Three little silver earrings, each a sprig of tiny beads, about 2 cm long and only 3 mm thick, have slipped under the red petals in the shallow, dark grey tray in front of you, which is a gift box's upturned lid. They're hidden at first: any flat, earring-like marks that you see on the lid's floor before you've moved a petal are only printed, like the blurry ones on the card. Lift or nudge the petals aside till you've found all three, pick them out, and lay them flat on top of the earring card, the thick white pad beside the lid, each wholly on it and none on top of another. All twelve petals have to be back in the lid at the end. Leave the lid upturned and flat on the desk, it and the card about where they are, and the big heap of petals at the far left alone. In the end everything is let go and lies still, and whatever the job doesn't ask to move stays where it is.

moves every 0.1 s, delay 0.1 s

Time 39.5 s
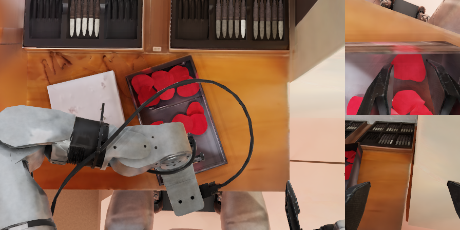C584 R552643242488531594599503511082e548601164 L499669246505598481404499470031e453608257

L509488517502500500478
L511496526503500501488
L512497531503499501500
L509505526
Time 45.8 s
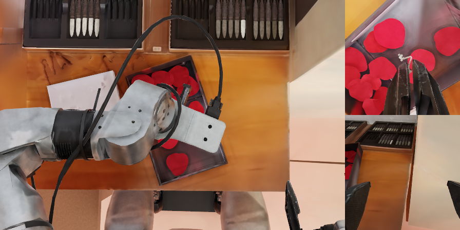C584 R552643242488531594599503511082e548601164 L500661262521597490464498407002e450609255

L502495504
L502496503
L501497502
L500499502
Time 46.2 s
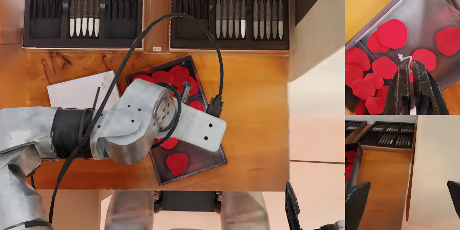C584 R552643242488531594599503511082e548601164 L500660263522597491464499407002e450609255

hold
hold
hold
L491500504
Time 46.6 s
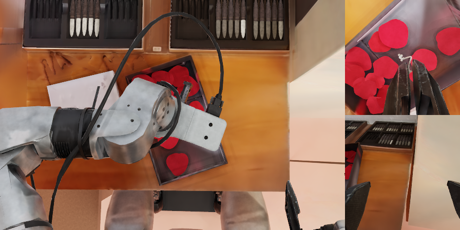C584 R552643242488531594599503511082e548601164 L500660263522597491464499407002e449608255

L482499508
L464498514
L452498518
L444498521
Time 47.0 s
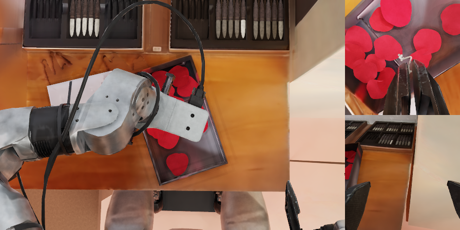C584 R552643242488531594599503511082e548601164 L488659269521598492467500406002e442605252

L445498521499504498499
L443503523499502498499
L442508523
L460519516
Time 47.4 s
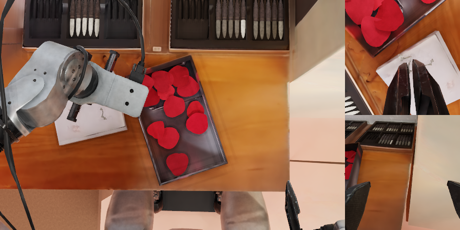C584 R552643242488531594599503511082e548601164 L468660277522597491465499406002e433601246

L475527509
L490525503
L493518501
L496510499500500501514
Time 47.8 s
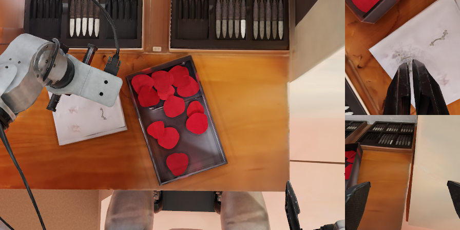C584 R552643242488531594599503511082e548601164 L462667280523597491464500407002e433603245

L497506498499500501509
L498504498499500501505
L497503498
L498502498
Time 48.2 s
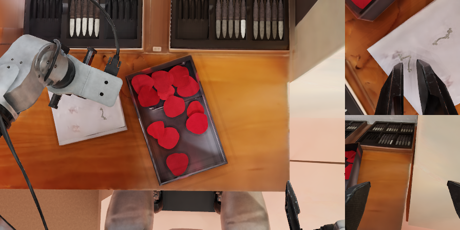C584 R552643242488531594599503511082e548601164 L462668280523597491464500407011e433604245

L498502498
L498502498
L498502499
hold
hold
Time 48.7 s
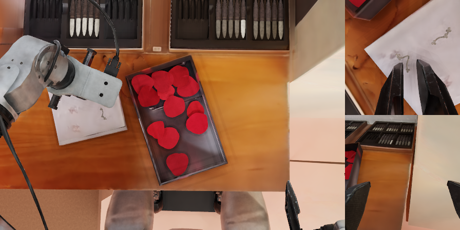C584 R552643242488531594599503511082e548601164 L461669280522597490464499407011e433604245

hold
hold
L506484501
L511468502
L519468504503506501500
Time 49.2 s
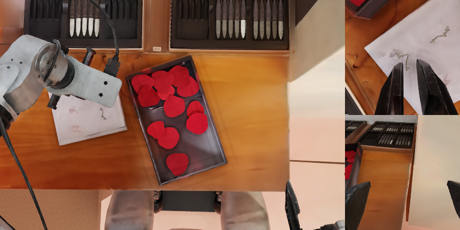C584 R552643242488531594599503511082e548601164 L462665280521597490463498407011e433603246

L523478505505511503500
L524490506508519507500
L523496507510523510500
L525500507511526511500
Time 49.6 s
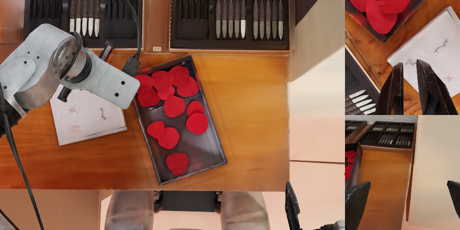C584 R552643242488531594599503511082e548601164 L471659281514599494446503416011e436600249

L527500508512526511500
L528500509512526511500
L528499510513526511500
L528500510512527511500
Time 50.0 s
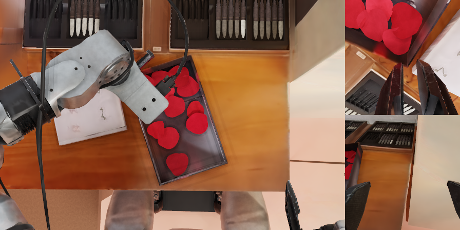C584 R552643242488531594599503511082e548601164 L481660283502600505422505438011e443601255

L528499510512527511500
L526499510511525510500
L521499510511521510500
L513499507507513506500
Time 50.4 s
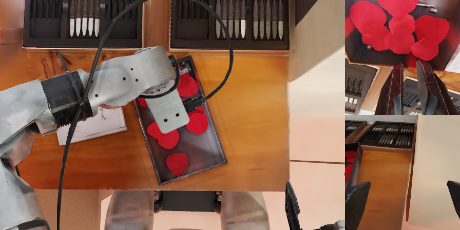C584 R552643242488531594599503511082e548601164 L491660285494598518406501465011e451601259

L504498505504506503500
L500497504
L501497503
L501497503
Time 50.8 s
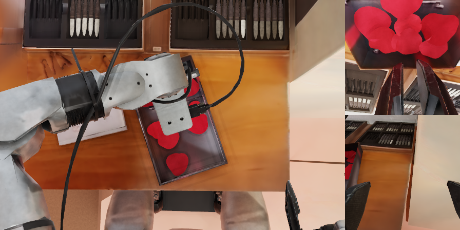C584 R552643242488531594599503511082e548601164 L492661286493598521404499470011e454601260

L502496504
L501497503
L501498502
hold
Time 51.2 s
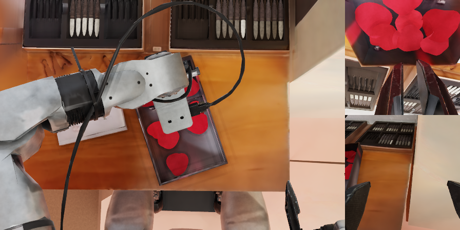C584 R552643242488531594599503511082e548601164 L492660286493597522404499471011e454601260

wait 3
L500510502
L499521503
L498528503
L497529501
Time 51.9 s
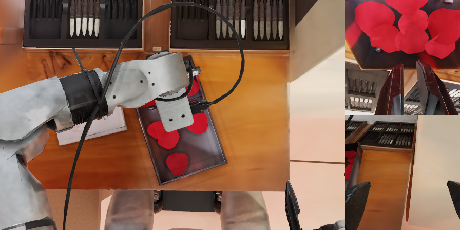C584 R552643242488531594599503511082e548601164 L493665288493597522404500471011e455602260

L497521500
L497514499
L500508491498500500500
L504506482495500499500
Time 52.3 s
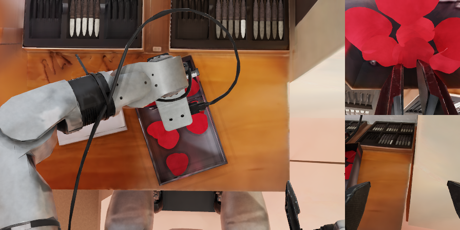C584 R552643242488531594599503511082e548601164 L493669288493597523404500471011e457605259

L506506475493500498500
L507506469491500498500
L507507467490500498500
L507507466489500498500
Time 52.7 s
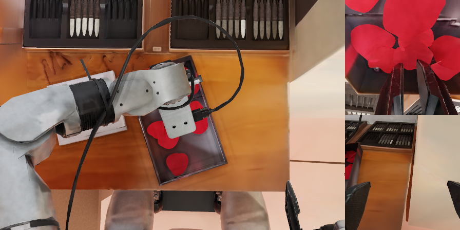C584 R552643242488531594599503511082e548601164 L495669283495598520405501470011e456606259

L507507465489501498500
L508508464489501498500
L504497474491501498500
L499486485492500499500
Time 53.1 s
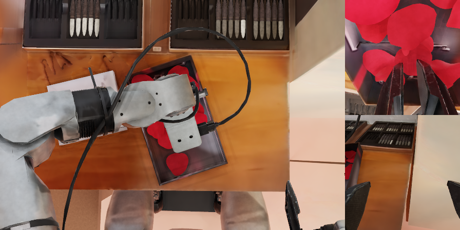C584 R552643242488531594599503511082e548601164 L497669275497599512404501471011e455606258

L496480500489495497500
L497480511484490494500
L496483514480487492500
L495483516480486491500
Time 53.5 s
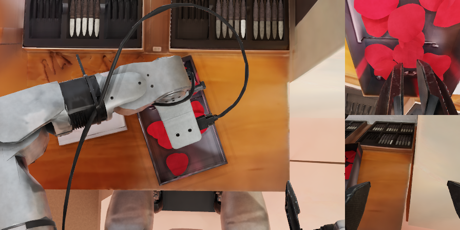C584 R552643242488531594599503511082e548601164 L495662278500600497408499462011e454603259

L498488509487491493500
L501494503493496496500
L501498498497499498500
hold
